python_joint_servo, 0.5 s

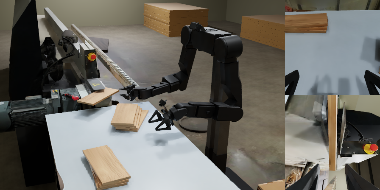R joints -2 18 16 -88 68 -3 57, 444 -351 88, 73 -68 -7, 5 -6 100, 38. L joints -5 -5 0 104 4 0 -32, 441 226 95, 92 -1 -38, -2 -100 -2, 99. Camera 1046 1679 835, -33 -88 -34, -94 35 0
right.servo_j([-0.041, 0.313, 0.279, -1.534, 1.189, -0.048, 0.998])
right.gripper.move(0.038)
left.servo_j([-0.085, -0.094, 0.006, 1.822, 0.078, 0.008, -0.563])
left.gripper.move(0.099)

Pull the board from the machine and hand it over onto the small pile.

right.servo_j([-0.099, 0.332, 0.264, -1.455, 1.157, -0.063, 0.950])
